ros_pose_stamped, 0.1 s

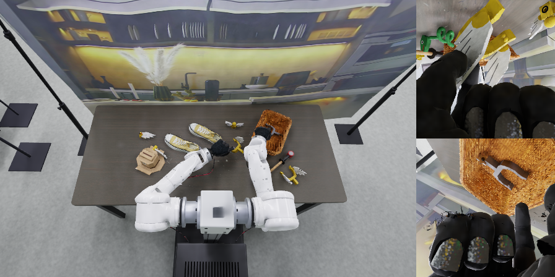R 485 -283 159, 22 2 -98, -85 50 -18, 26, tips 3 -140 202, 5 -169 194, 2 -128 109, 15 -127 98, 24 -125 89. L 416 -111 111, -7 -66 -75, 74 -54 40, 4, tips -4 155 182, 0 157 178, -18 123 105, -6 123 92, 0 126 80. Camera -151 42 1347, 47 -2 -88, 0 -100 2
right_pose: {position: {x: 0.4853, y: -0.2833, z: 0.1594}, orientation: {x: -0.497, y: 0.861, z: -0.048, w: 0.099}}
right_gripper: {position: 0.0256}
right_thumb: {thumb_x: 0.0035, thumb_y: -0.1395, thumb_z: 0.2016}
right_index: {index_x: 0.0047, index_y: -0.1686, index_z: 0.1944}
right_middle: {middle_x: 0.0023, middle_y: -0.1285, middle_z: 0.1094}
right_ring: {ring_x: 0.0151, ring_y: -0.1270, ring_z: 0.0978}
right_little: {little_x: 0.0243, little_y: -0.1251, little_z: 0.0894}
left_pose: {position: {x: 0.4164, y: -0.1108, z: 0.1108}, orientation: {x: 0.859, y: 0.368, z: -0.176, w: 0.310}}
left_gripper: {position: 0.0039}
left_thumb: {thumb_x: -0.0037, thumb_y: 0.1549, thumb_z: 0.1823}
left_index: {index_x: -0.0002, index_y: 0.1571, index_z: 0.1781}
left_middle: {middle_x: -0.0181, middle_y: 0.1227, middle_z: 0.1048}
left_ring: {ring_x: -0.0060, ring_y: 0.1228, ring_z: 0.0924}
left_little: {little_x: -0.0003, little_y: 0.1259, little_z: 0.0801}

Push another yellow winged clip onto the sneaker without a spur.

right_pose: {position: {x: 0.4666, y: -0.2527, z: 0.1541}, orientation: {x: -0.487, y: 0.862, z: -0.031, w: 0.138}}
right_gripper: {position: 0.0240}
right_thumb: {thumb_x: 0.0034, thumb_y: -0.1394, thumb_z: 0.2017}
right_index: {index_x: 0.0044, index_y: -0.1692, index_z: 0.1947}
left_pose: {position: {x: 0.4391, y: -0.1321, z: 0.1178}, orientation: {x: 0.831, y: 0.401, z: -0.190, w: 0.336}}
left_gripper: {position: 0.0000}
left_thumb: {thumb_x: -0.0038, thumb_y: 0.1549, thumb_z: 0.1823}
left_index: {index_x: -0.0003, index_y: 0.1573, index_z: 0.1782}
